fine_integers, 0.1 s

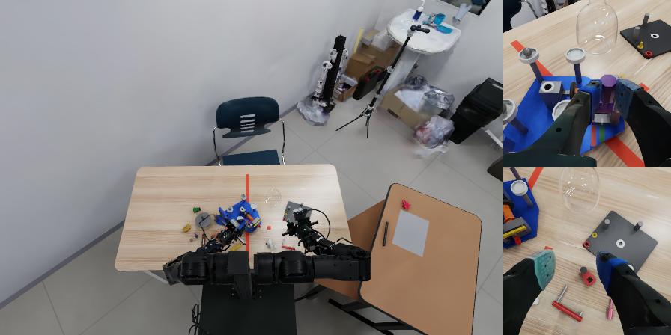R 261 -214 209, 73 24 -64, 32 -95 1, 34. L 282 7 127, 69 -68 -23, -70 -71 0, 12. Camera -172 -30 1359, 53 0 -85, -1 -100 -1
26107,-21397,20862,-26921,-4529,-12708,3385,28166,677,12713,19899,-8245,15743,1240

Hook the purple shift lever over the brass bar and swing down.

26105,-21396,20860,-26921,-4530,-12705,3482,28159,620,12420,19897,-8253,15734,0
